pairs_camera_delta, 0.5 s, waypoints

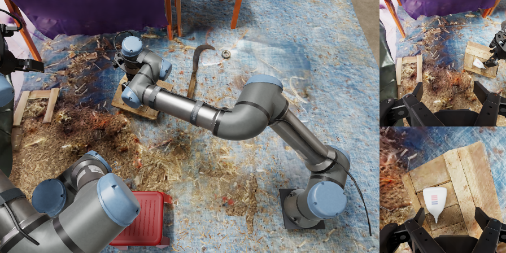R -252 -185 1184, -15 33 93, 61 -70 36, 87. L -524 -186 819, -1 -5 100, 100 2 1, 88. Camera 1143, 2 -44 -90

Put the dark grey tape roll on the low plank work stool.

R: position x=+0 y=-2 z=-3 rotation rx=+0.2 ry=-0.2 rz=+0.2
